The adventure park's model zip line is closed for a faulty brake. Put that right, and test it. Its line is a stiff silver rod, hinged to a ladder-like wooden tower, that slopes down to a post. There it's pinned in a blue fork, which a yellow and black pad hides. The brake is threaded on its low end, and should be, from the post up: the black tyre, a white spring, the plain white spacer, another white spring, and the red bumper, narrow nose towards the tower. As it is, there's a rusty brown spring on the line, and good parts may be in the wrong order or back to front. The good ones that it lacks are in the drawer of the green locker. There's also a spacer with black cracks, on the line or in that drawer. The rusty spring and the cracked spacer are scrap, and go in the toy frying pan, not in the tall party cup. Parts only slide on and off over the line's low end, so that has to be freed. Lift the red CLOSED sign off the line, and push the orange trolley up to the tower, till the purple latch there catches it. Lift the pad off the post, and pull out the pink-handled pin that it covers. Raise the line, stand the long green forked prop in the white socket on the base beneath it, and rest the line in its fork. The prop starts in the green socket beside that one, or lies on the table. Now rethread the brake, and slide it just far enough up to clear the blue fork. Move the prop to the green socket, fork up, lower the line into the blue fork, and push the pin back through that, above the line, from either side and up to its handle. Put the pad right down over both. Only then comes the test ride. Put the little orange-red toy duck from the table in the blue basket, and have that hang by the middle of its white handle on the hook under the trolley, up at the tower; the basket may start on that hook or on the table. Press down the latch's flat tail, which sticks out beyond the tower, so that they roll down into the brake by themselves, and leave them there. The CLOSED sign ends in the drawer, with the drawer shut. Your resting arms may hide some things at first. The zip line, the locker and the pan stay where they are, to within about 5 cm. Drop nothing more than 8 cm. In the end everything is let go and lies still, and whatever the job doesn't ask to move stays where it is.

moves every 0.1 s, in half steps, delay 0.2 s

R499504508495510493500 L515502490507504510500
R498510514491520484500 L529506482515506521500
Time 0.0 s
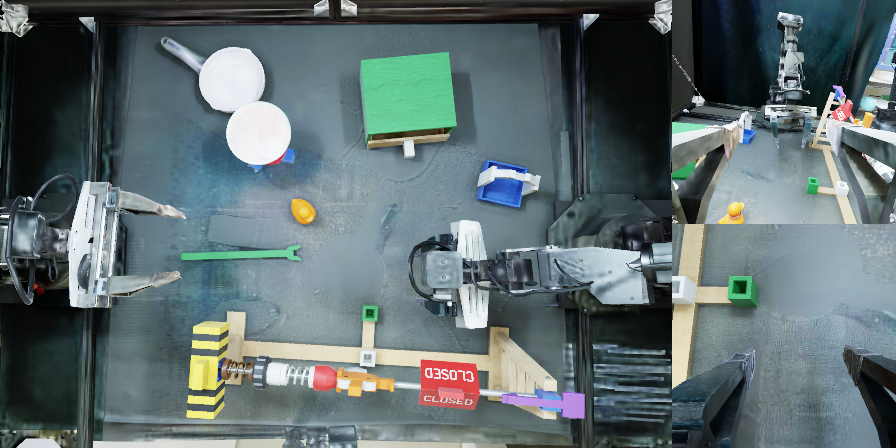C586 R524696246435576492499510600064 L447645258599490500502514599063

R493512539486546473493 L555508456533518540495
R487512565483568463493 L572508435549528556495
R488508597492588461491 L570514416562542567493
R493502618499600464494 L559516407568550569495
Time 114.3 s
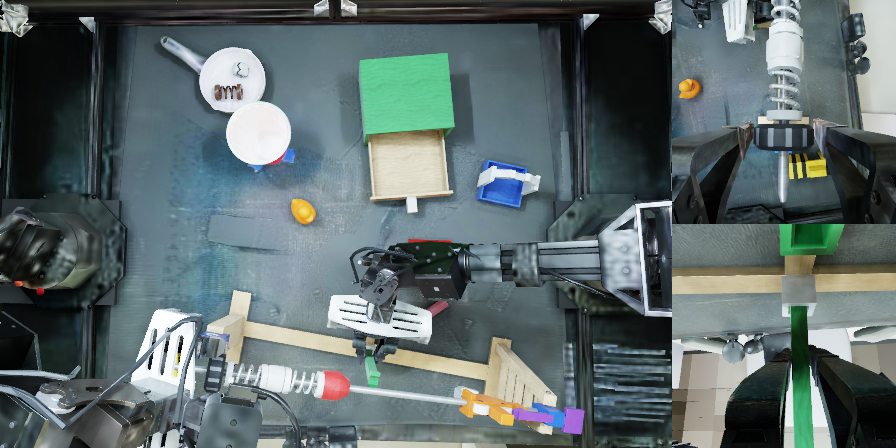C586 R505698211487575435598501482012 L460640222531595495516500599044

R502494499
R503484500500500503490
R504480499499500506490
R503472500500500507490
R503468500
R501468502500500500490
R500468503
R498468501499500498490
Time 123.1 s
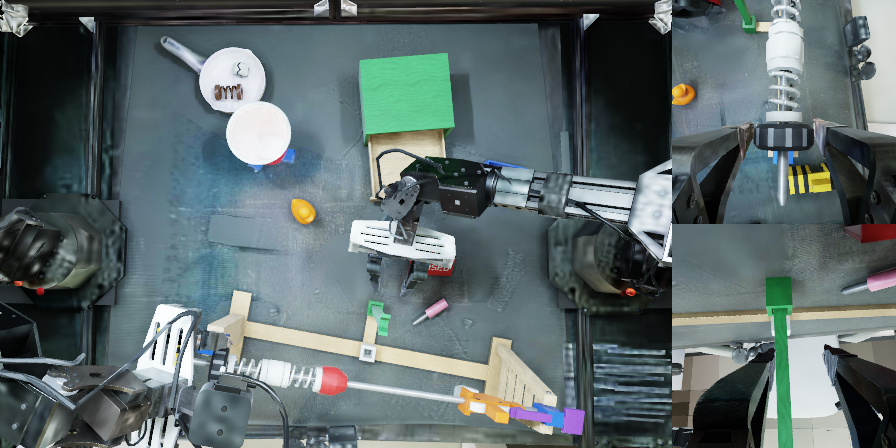C586 R518691242489575435599501485034 L459650222540592493516500599044

R574492497530428540500 L496546501498500487490
R560506487532424541500 L497542500498500490490
R553512482533420543500 L499534498498500490490
R546516482534420545500 L500532500499500491490
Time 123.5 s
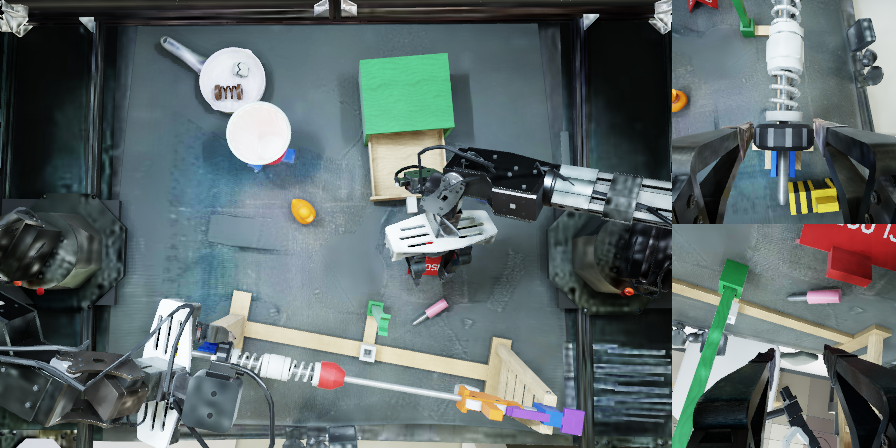C586 R530688243495582444595521522034 L459657222546589492516501599044

R542518483534420545500 L500530500499500491490
R535516487534412545500 L500530500499500491490
R535516490536406543500 L500530500499500491490
R529514496534402542500 L500528497499500491490
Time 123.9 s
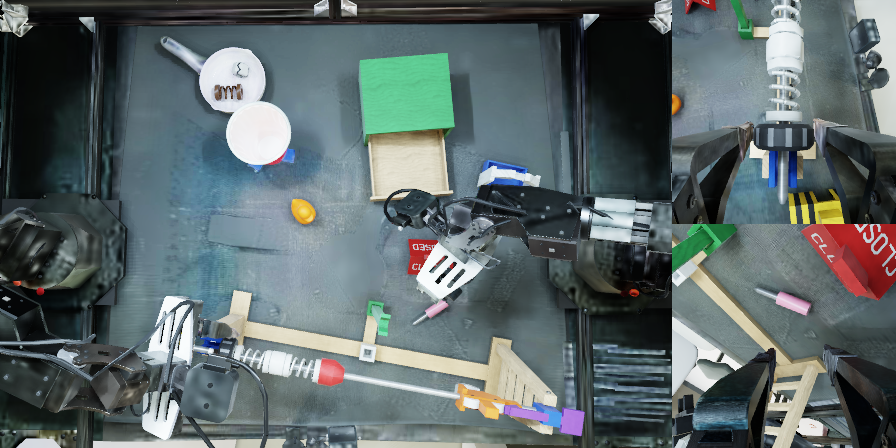C586 R539692240495592461559535573034 L459664222551586491516501599044

R525512497534400542500 L500528497498500494490
R519510499533406536500 L502524499498502494490
R513506498531410534500 L502524499498502494490
R508508494528418529500 L500524500498500494490
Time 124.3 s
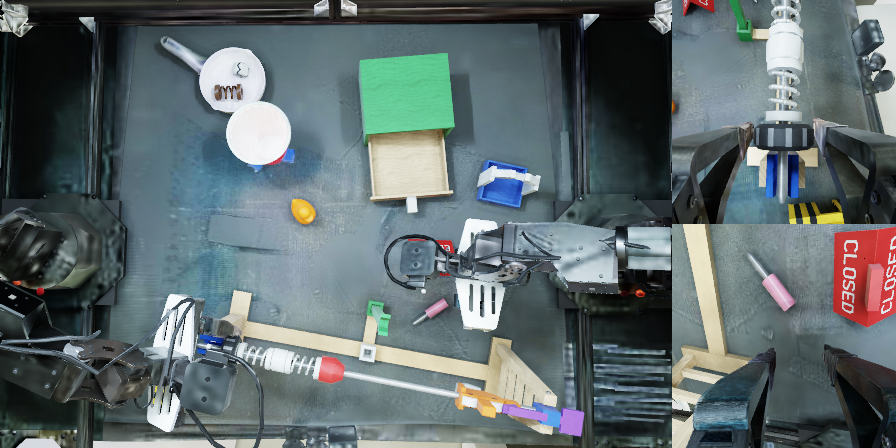C586 R543694241491597476497524597034 L459668222554583490516501599044

R504512492527424528500 L503524500498500494490
R493526483519440521500 L502522499500500493490
R483536475514456517500 L502520499500500493490
R480540475509476509500 L500514497
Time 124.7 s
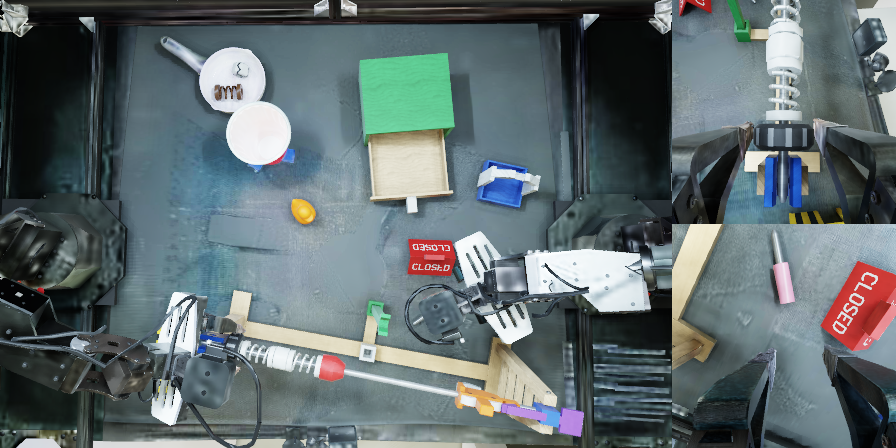C586 R543695240483597485451505587034 L459672222557581490516501599044

R484540477504488502500 L502508499
R491528487 L500504500
R497516492
R499508496
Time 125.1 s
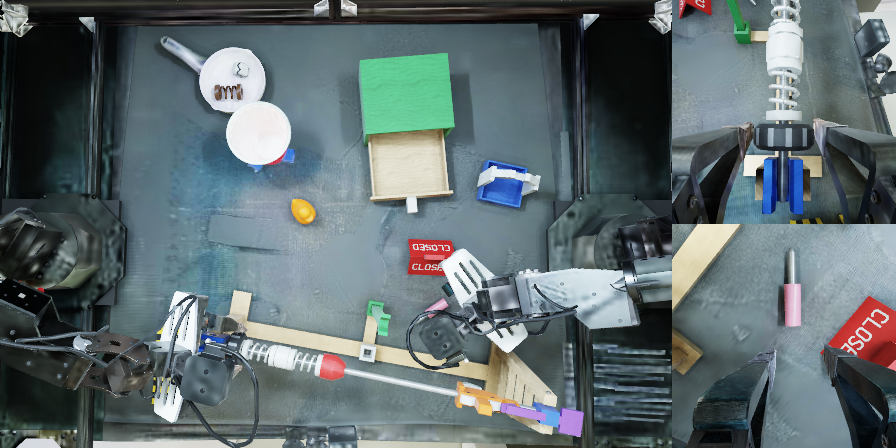C586 R540700236481597486443501582034 L459673222559580490517501599044

R499506496
R498506497
R500506497
R500504497
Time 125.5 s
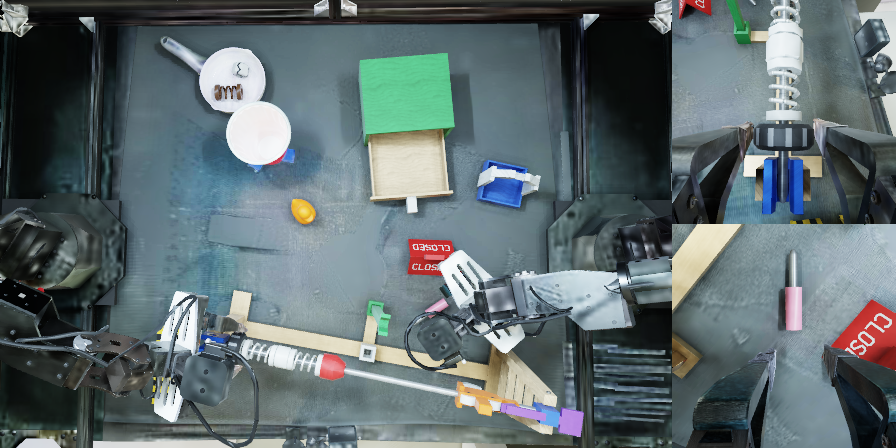C586 R540701236481597486442501582034 L459674222559580490517501599044

hold
hold
hold
hold
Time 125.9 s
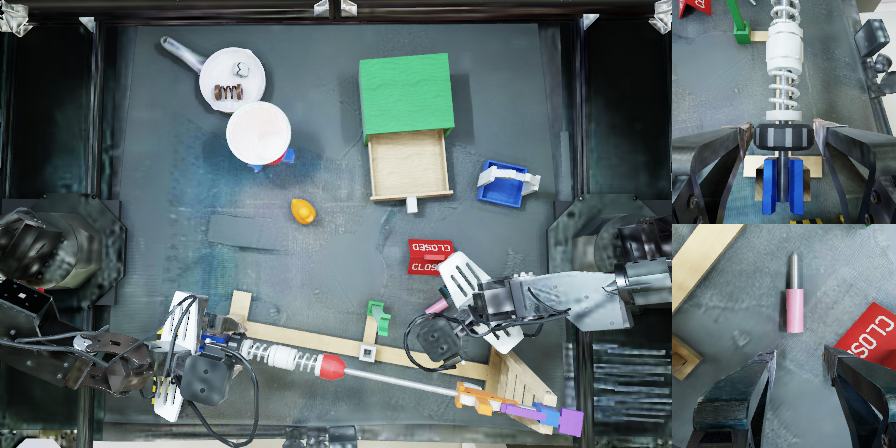C586 R540701236481597486442500581034 L459674222559580490517501599044

hold
R494514495 L500502500500500500520
R485528489 L500500500500500500520
R484536487 L500500500500500500518
R482536488
R484530492
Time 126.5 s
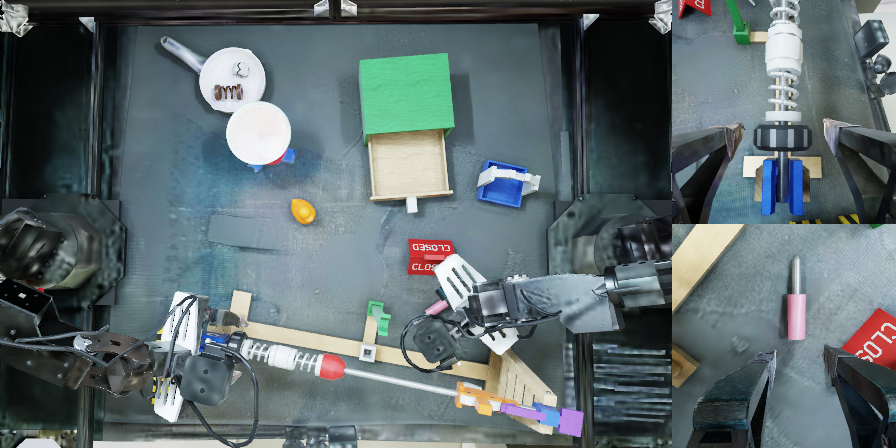C586 R539706234482597486441500581034 L459674222559580489517501599063

R490530493
R494526495 L493476500
R495522496 L487450502
R498514497 L455428505
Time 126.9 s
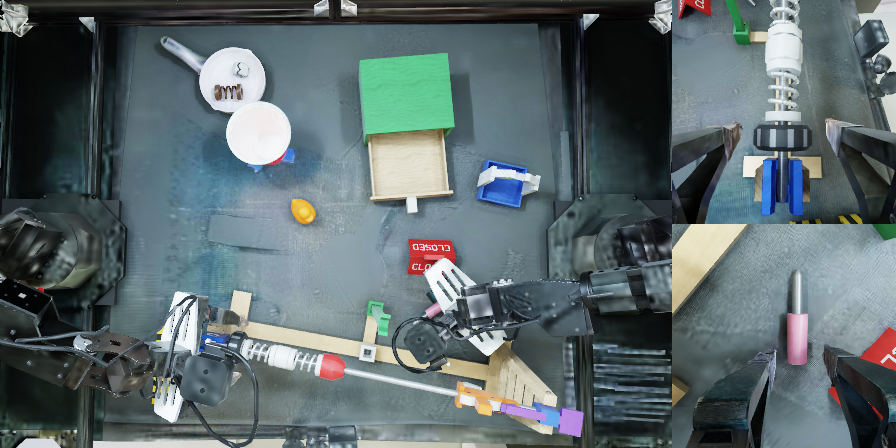C586 R537711233482597487441500581034 L459674222558580490516501599063

R499506498 L429416504
L391442498504512502500
L368472497509524506500
L384512491526548516493
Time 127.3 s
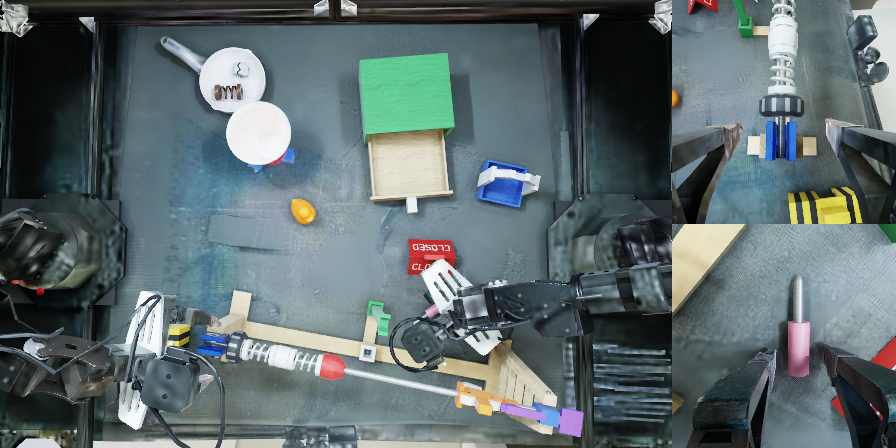C586 R536713233482597486442500581034 L449664222558581489517500599063

L411536485538568522493
L442548480544578528490
L459550477544580530493
L469552473540588533490
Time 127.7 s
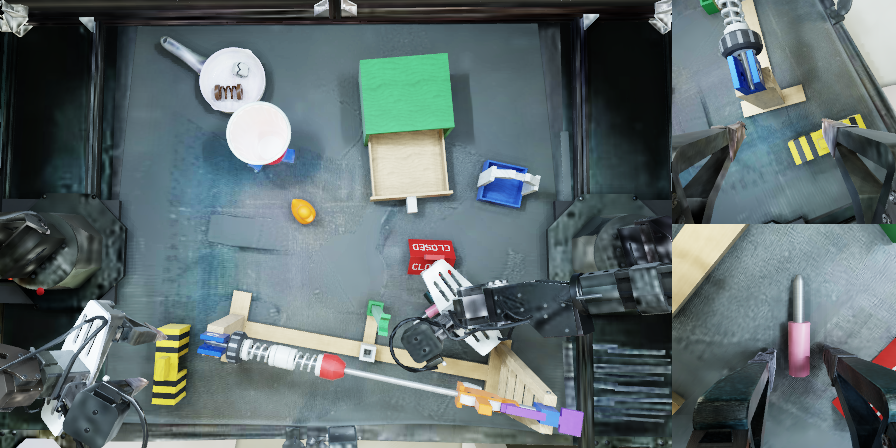C586 R536713233482597486442500581034 L430666220544589486554486583055

L474548467533594533493
L480544468523592533490
L484540470516586530493
L489542474508570526493
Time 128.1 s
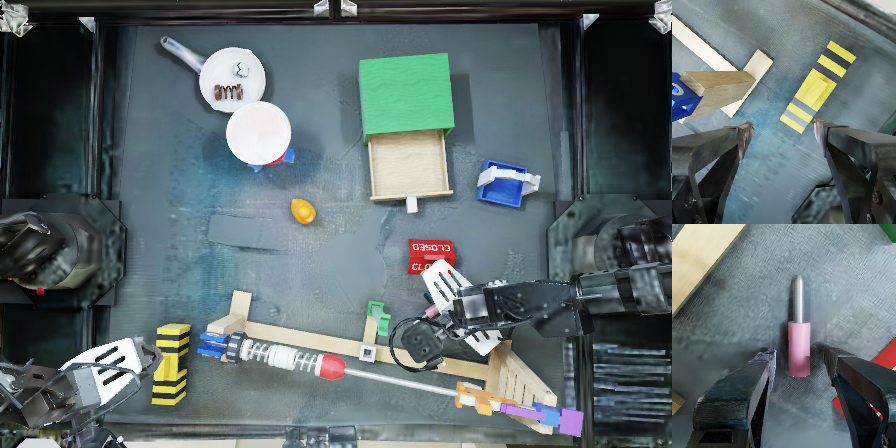C586 R536713233482597486442501581034 L424676215518598491593486533043

L490546475503556522500
L496544483500530514500
L502540489497512507500
L503526498
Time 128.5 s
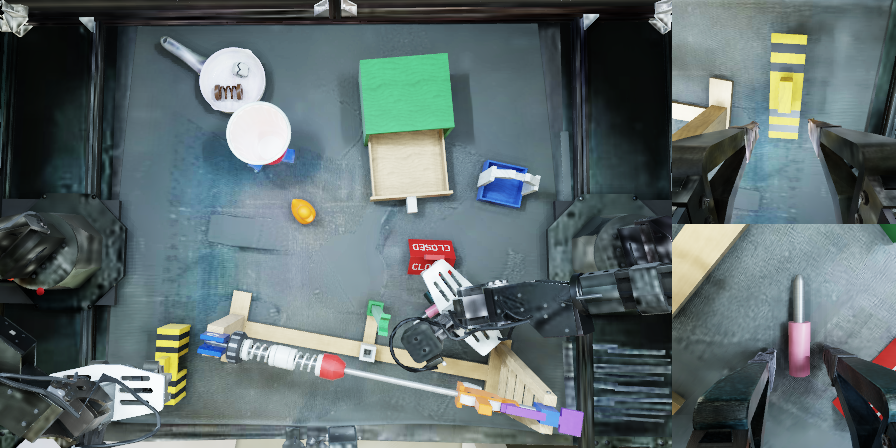C586 R536713233482597486442501581034 L422684211502600492600497496036

L501514502
L500506503
L498506504
L498504504
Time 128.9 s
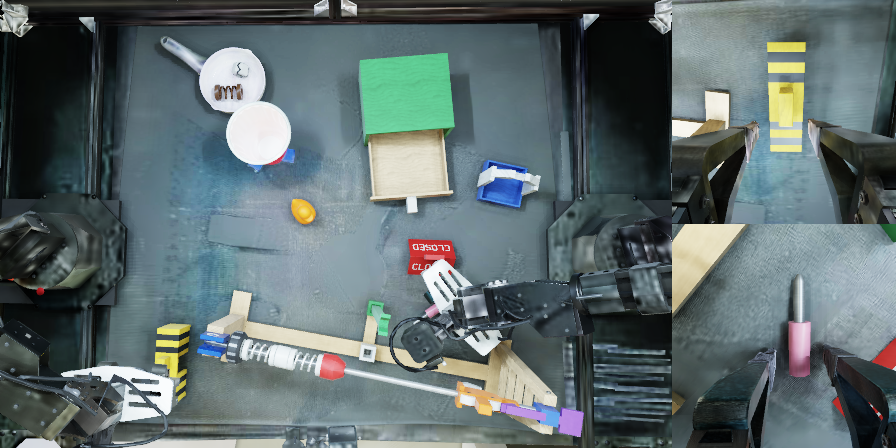C586 R536713233482597486442501581034 L422686210502600491600498494036

L500504503
hold
hold
hold
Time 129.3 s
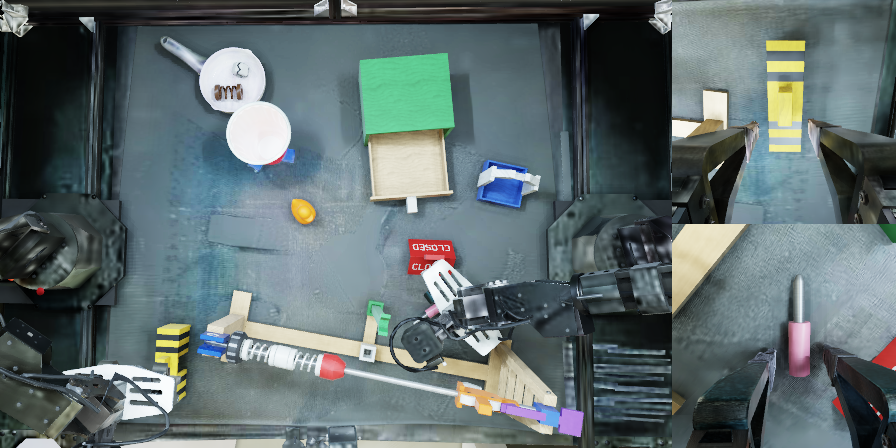C586 R536713233482597486442500581034 L422687210501600491600499495036

hold
R500500500500502500467
R503500500500502500467
R500500500500502500480
R500500500500500500487
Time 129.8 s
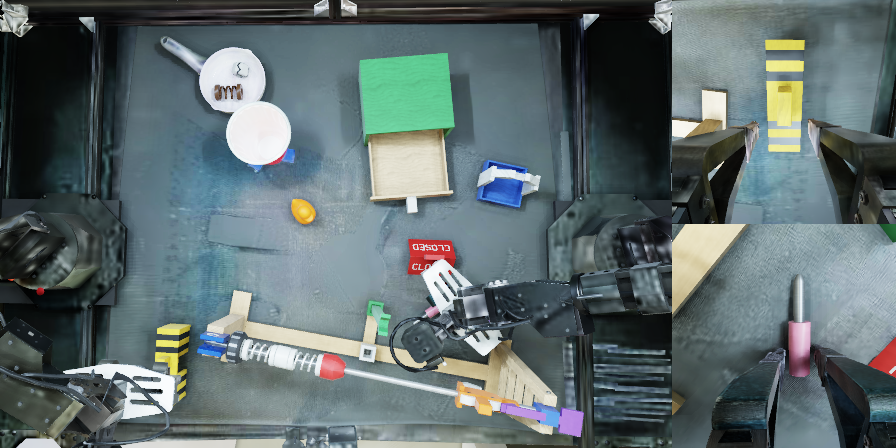C586 R536713233482597486442501581014 L422687210501600491600499495036

R499500498500500500487
R500500500500500500487
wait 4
R506476505
R511452512
R521408529 L500518497
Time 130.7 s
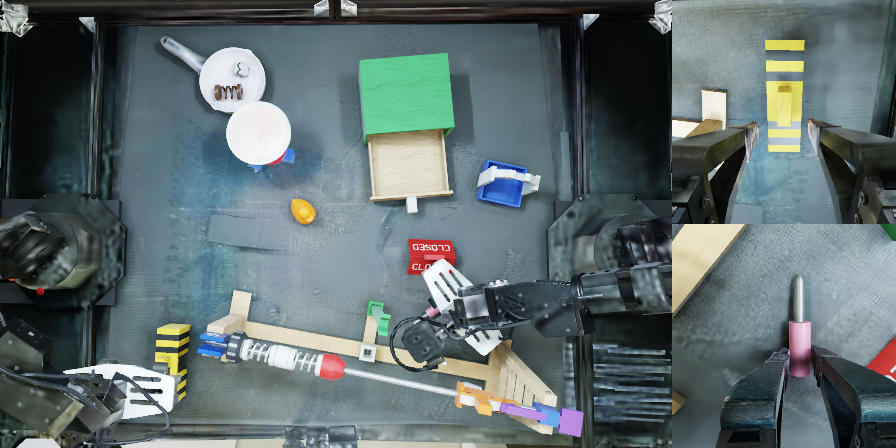C586 R537712233482597486442501582015 L422687210501600491600499495036

R522378545 L500536497
R511364568 L499546496
R500364583 L499546496
R477370589501498504490 L499540496
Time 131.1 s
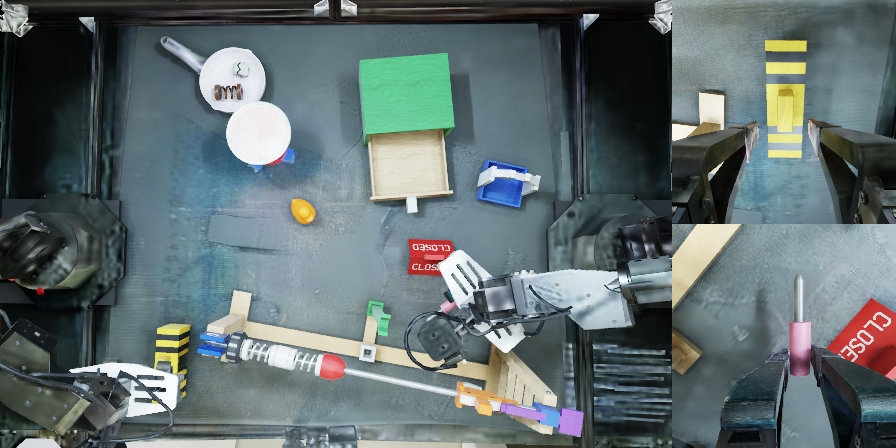C586 R541694239482597486441501581015 L422692210501600491600499495036

R459374588501494509490 L499534496
R415398563501480519490 L498522497
R380422541500470527490 L498510497
R352452516500462532490 L496504498
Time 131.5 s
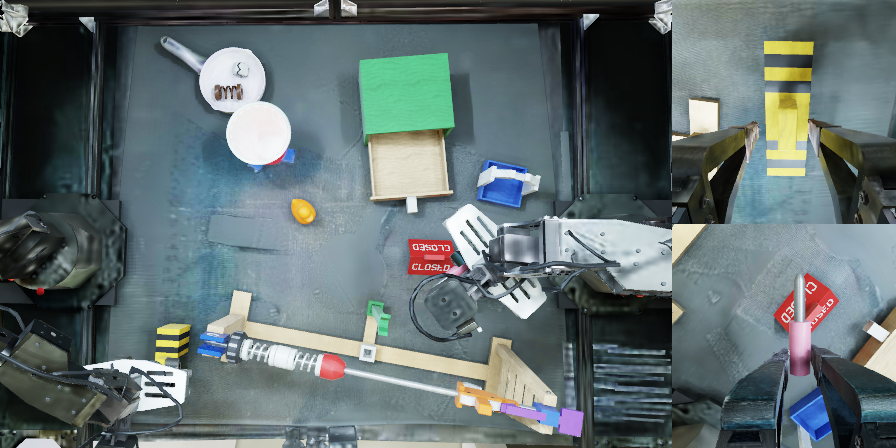C586 R535674253478596486436496577015 L423698210501600491600499496036

R341472504503462535490 L496500498
R335484499507462537490 L496500498
R334488497509464537490
R334492497512464538490 L496500498
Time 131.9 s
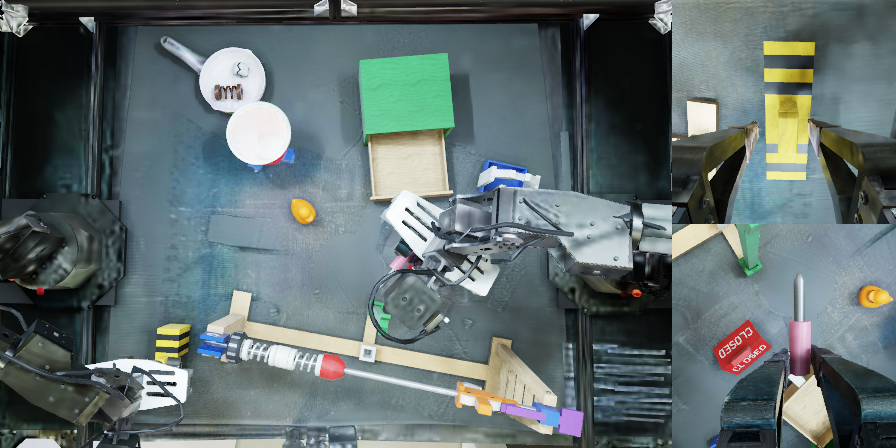C586 R512668255465592481422483561015 L423698210501600491600499496036

R334496494513464540490
R333498493514464541490
R334500494517466542490
R343504496519472541490
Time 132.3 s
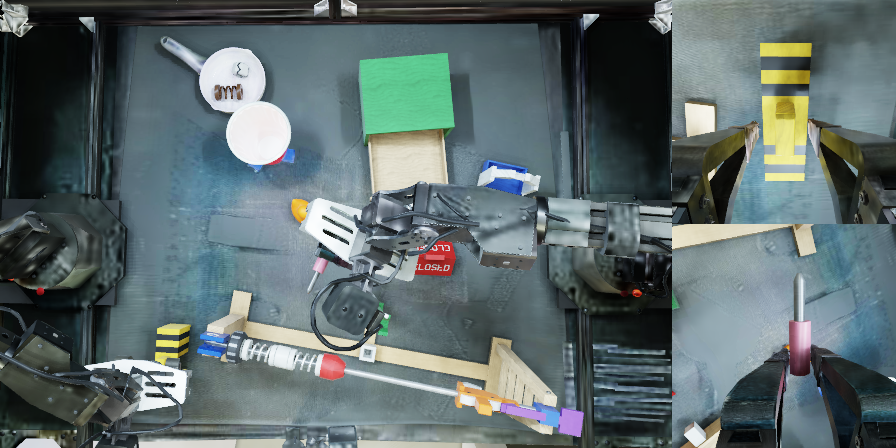C586 R481668255448583478417457535015 L422698209501600491600499495036

R352506492519474541490
R389504475514482530490
R422498459508490521490
R456492448504494512490
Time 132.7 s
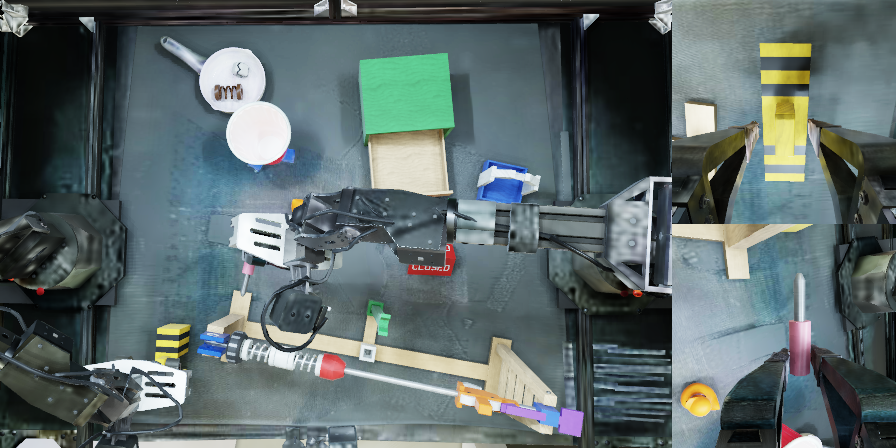C586 R457672254435573478424437515015 L422698209501600491600499495036

R472488446501496509490
R482488454
R483486463
R488486476
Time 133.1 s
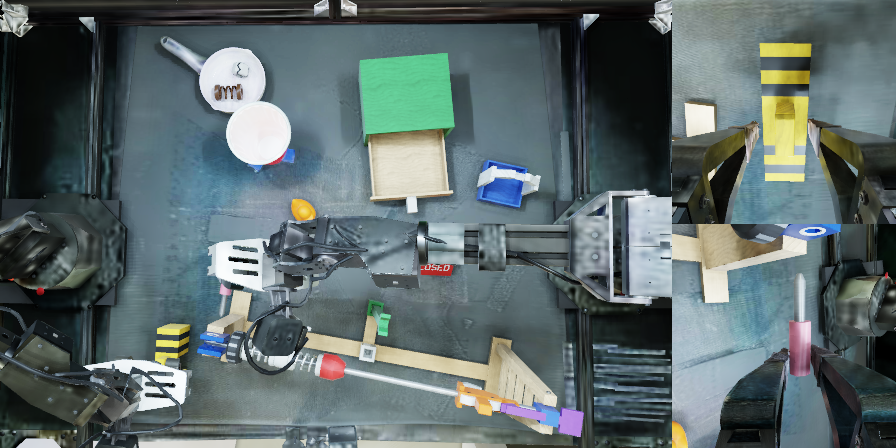C586 R452673245433571477426434512015 L422698209501600491600499495036

R490484490
R492482499
R493484500
R492482499
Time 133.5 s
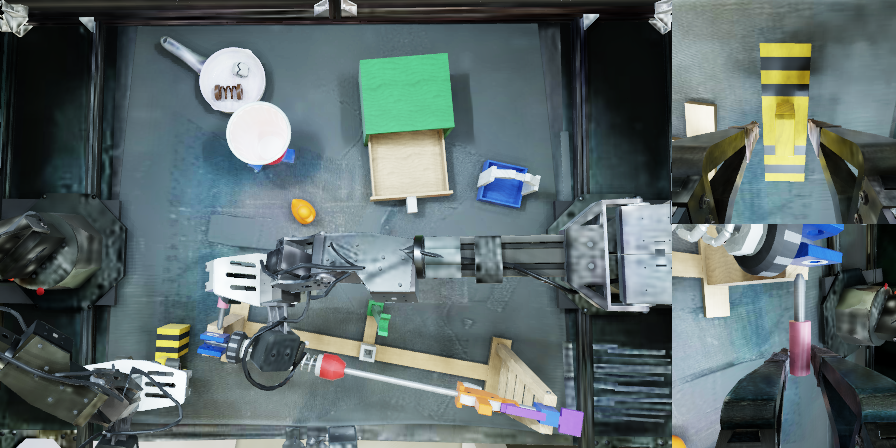C586 R452674242433571477426434511015 L422698209501600491600499495036

R492482499
R493484500
R497492500
R498494501
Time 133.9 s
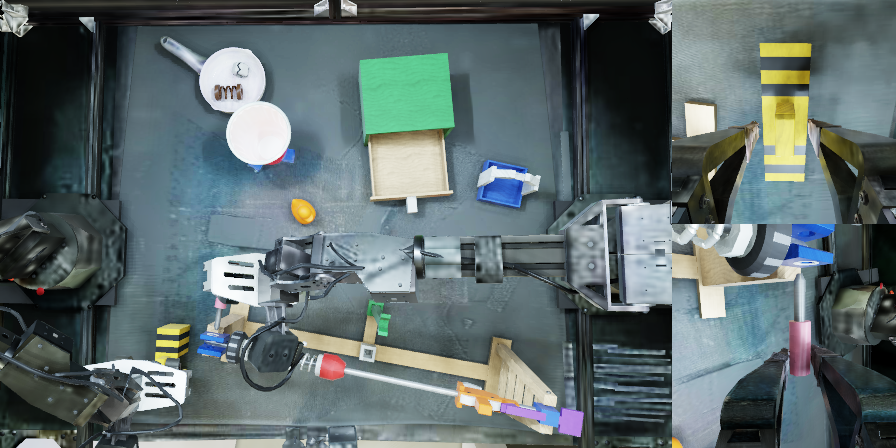C586 R451672243432570477427433512015 L422698209501600491600499495036

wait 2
R499500496
R500498493
R499500488
R498498487
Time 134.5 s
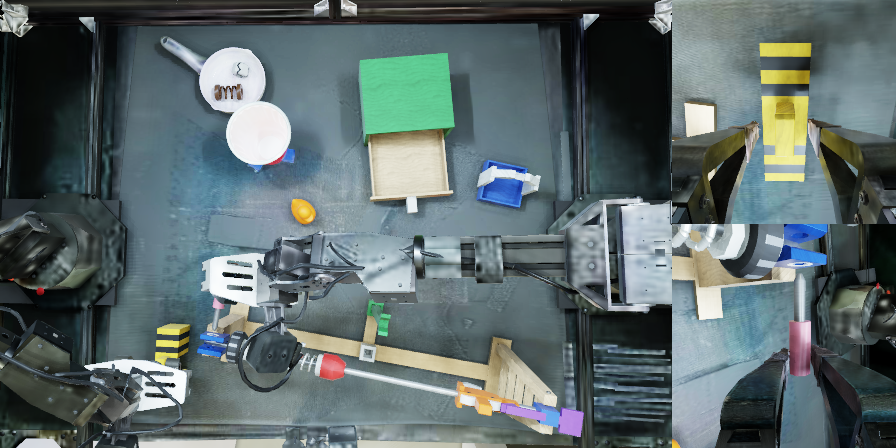C586 R450672242432570477427433513015 L422698209501600491600499495036

R497500485
R497502485
R498504487
R498504484
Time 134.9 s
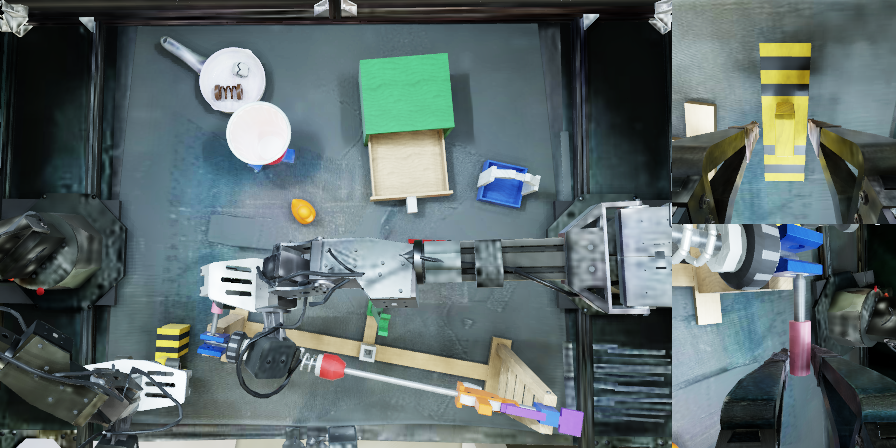C586 R450671241432569477427433513015 L422698209501600491600499495036

R498500480
R497502482
R498500484
R500500486
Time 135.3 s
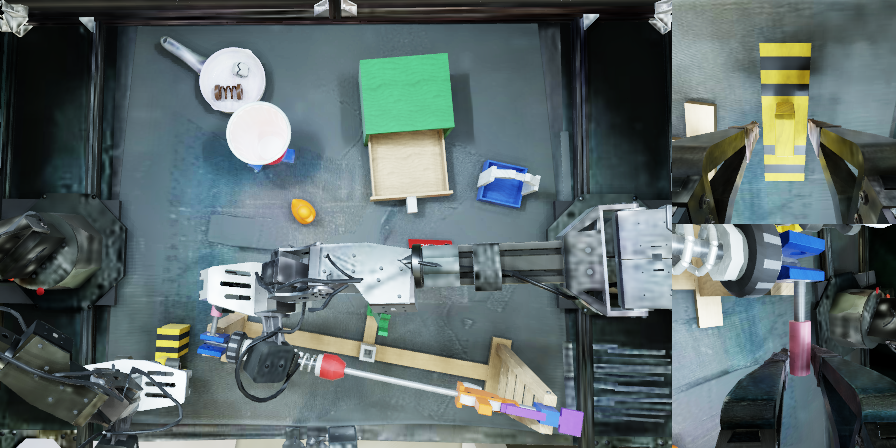C586 R450671240432570478427433513015 L422698209501600491600499495036

R499498491
R500498493
R500498493
R500500493
R500498493
R501498494
R499500496
R501500494
R499498496
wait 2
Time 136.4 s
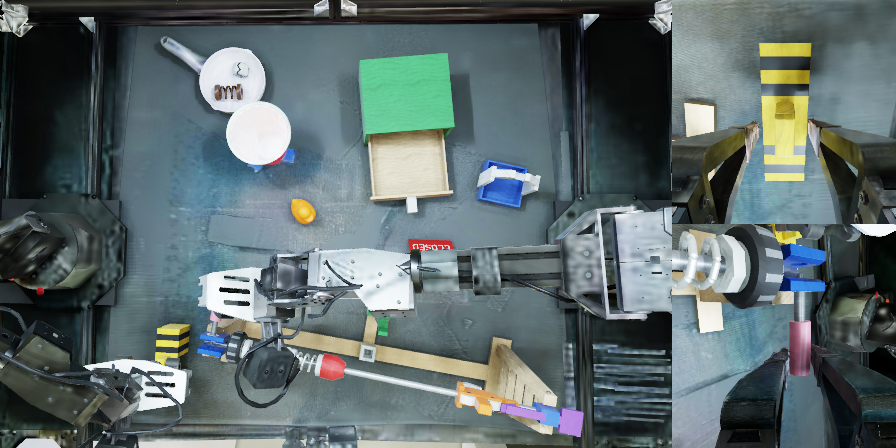C586 R450672238432570478427433512015 L422698209501600491600499495036

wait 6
R500502497 L502500499502498499464
R499500496 L500498500500498500464
R499500488 L500500500500500500478
R498500487502500499490 L500500500500500500488
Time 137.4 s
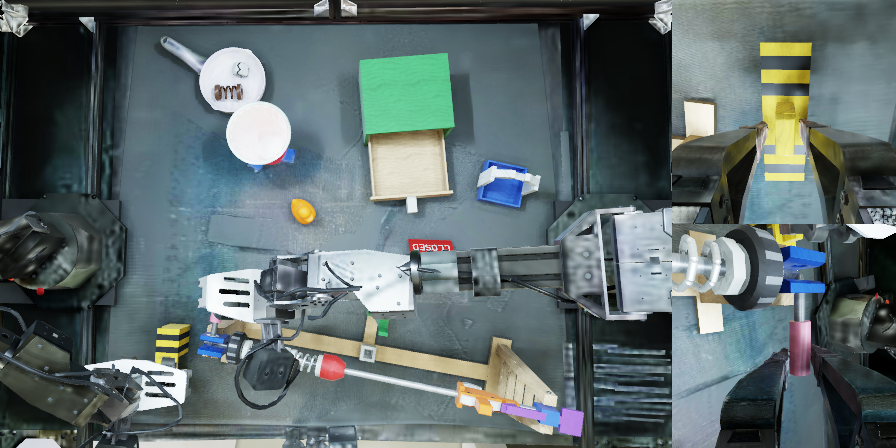C586 R450672238432570477427433513015 L422698210501600491600499495018

R497500485 L500500500500500500488
R498500487 L500500500500500500488
R498500490
R498500490
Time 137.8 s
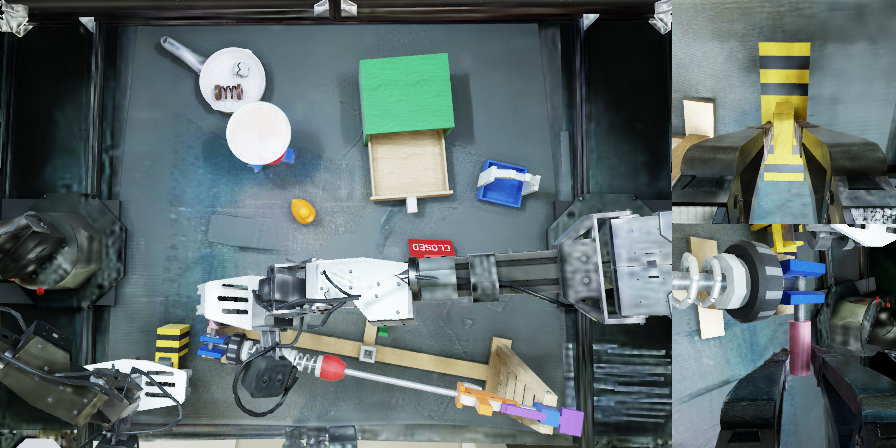C586 R449672235432570478427433513015 L422698210501600491600499495013

R496500488
R498500490
R499500496
hold
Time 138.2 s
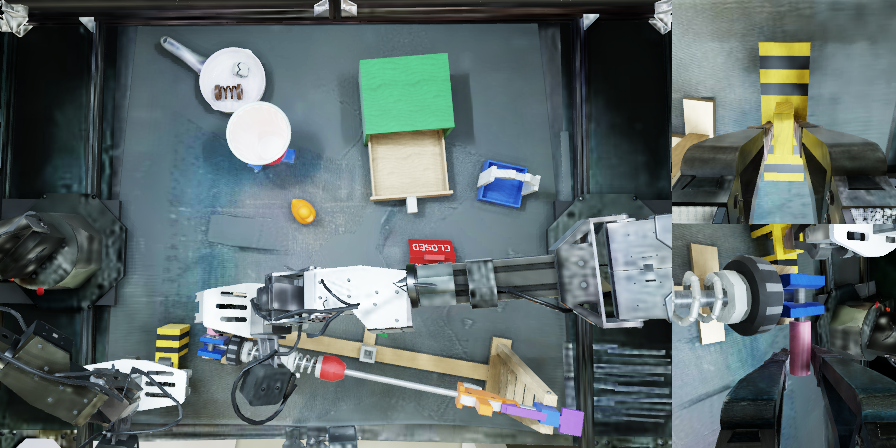C586 R449672233432570478427433513015 L422698210501600491600499495013

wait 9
R500502497
R498500497
hold
hold
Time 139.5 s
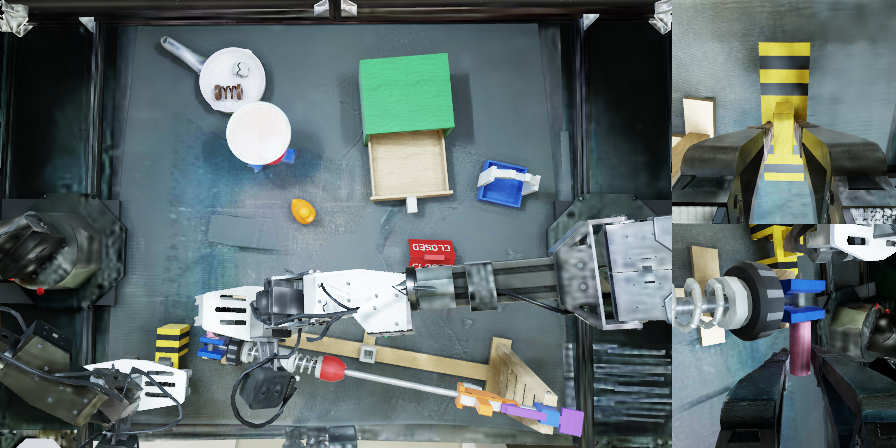C586 R449672232432570478427433512015 L422698210501600491600499495013

R498500497 L502476499
L503454500
R499500498500500500514 L508410501
R499500498500500500514 L512378504
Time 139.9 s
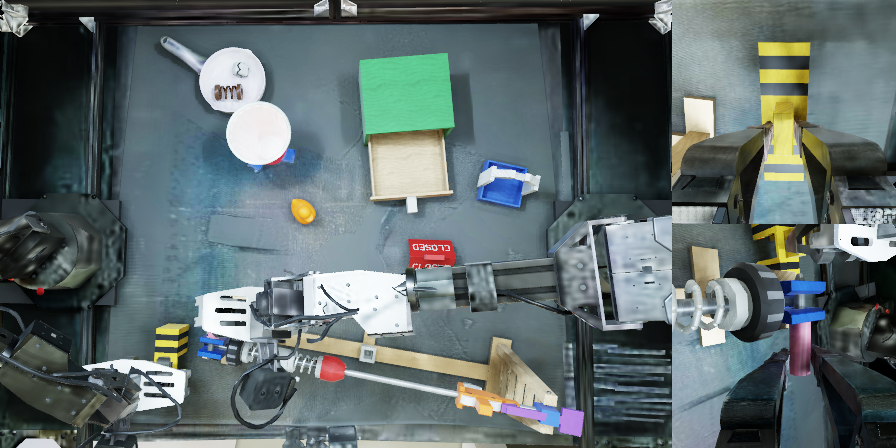C586 R449672232432570478427433512015 L422696210501600491600499495013

R499502498500500500511 L515356507
R501504504 L516350506
R513490518 L517352507
R527476528 L520354508
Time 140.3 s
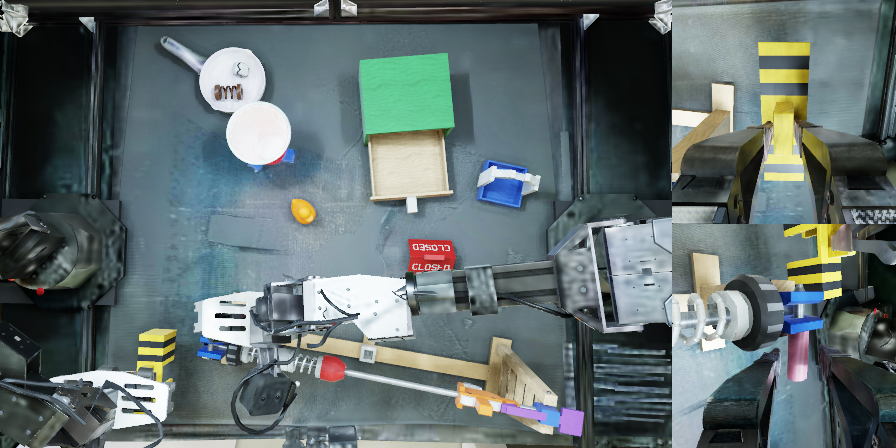C586 R449671231432570477427433512027 L423673210501600491600499495013

R554456538 L541376520500504500490
R573436551 L564398531500508500490
R586432559 L585442540500508500490
R596438560 L596474545500510500490
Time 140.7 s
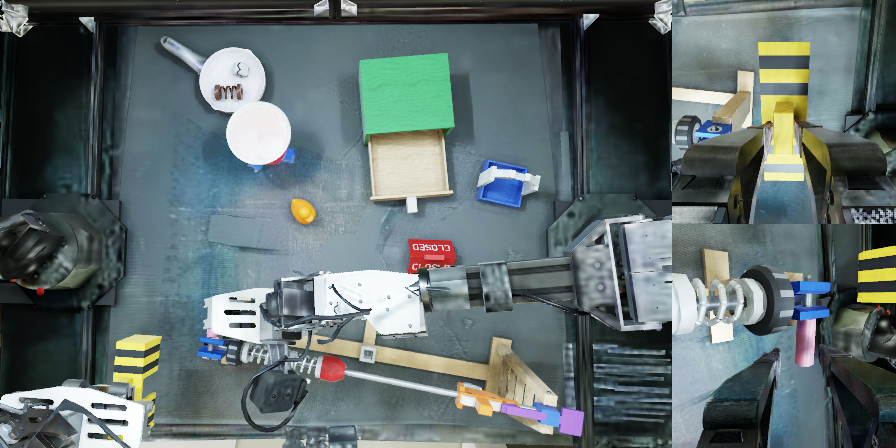C586 R455667234433571477426434511027 L429651213501600491600498492013

R579454550 L594494544500510500490
R561468535 L588502541501510502490
R535486522 L557516526500506503490
R519496513 L531524512
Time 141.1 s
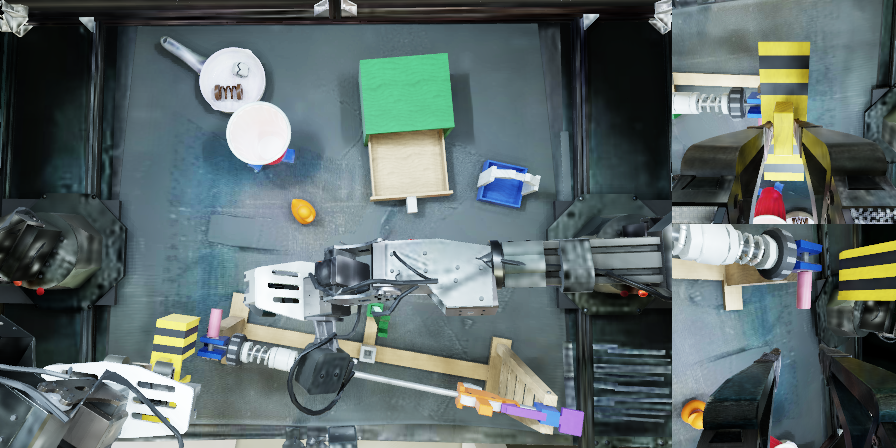C586 R468658241432570477427433512027 L444648221500600492599498485013

R510500510 L513518501
R507500510 L504514499
R510500510 L503512500
R508500511 L501510502
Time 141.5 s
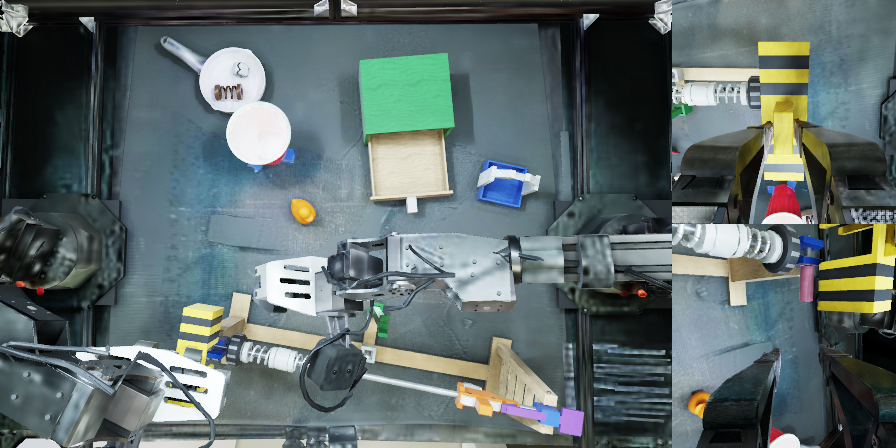C586 R469657241432570477427433512027 L448649223501600491599498484013

R505500511 L501510502
R502502506 L500508500
L501508502
L501506502
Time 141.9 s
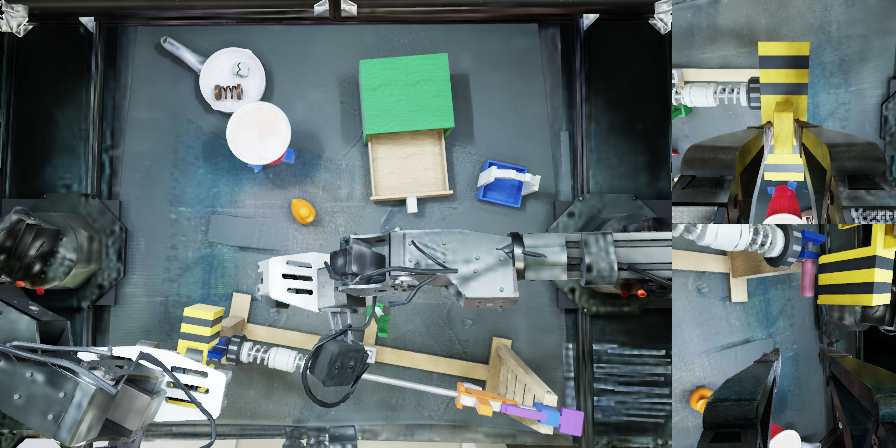C586 R470657243432570478427433512027 L448650222500600491599498484013

hold
hold
hold
hold
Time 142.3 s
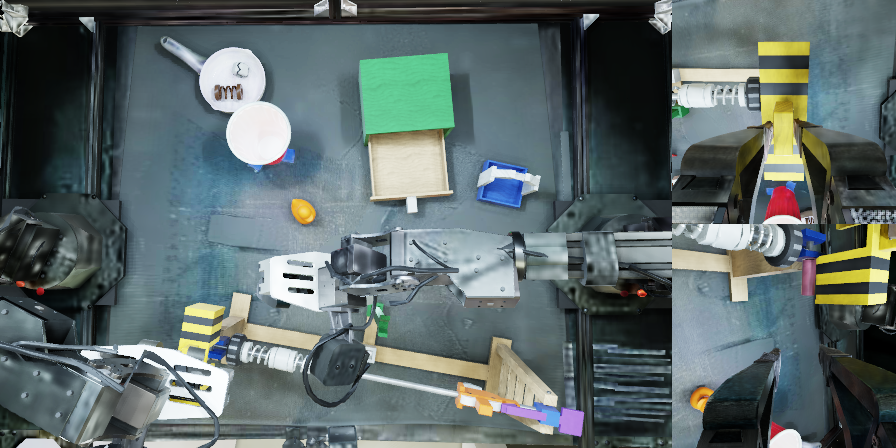C586 R470657243432570478427433512027 L448651223499600491599499484013

R505514514492508496500 L502504499
R511528529484516492500 L500510500499500498490
R520554557467534484506 L501514502
R527570576452548480506 L500514500500502497490
R535578588443558479508 L498512501
R541582589442562477505 L498512501
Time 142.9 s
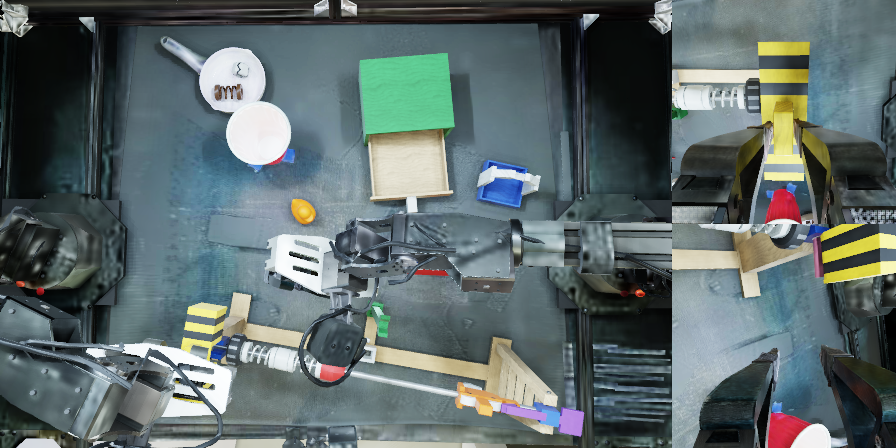C586 R473665250434572477425443534032 L449653223499600491599499483013

R548578589441566478507 L497514502
R551580586440568481505 L497516502
R552576581444566483507 L498518501
R550570575447564484505 L498518501
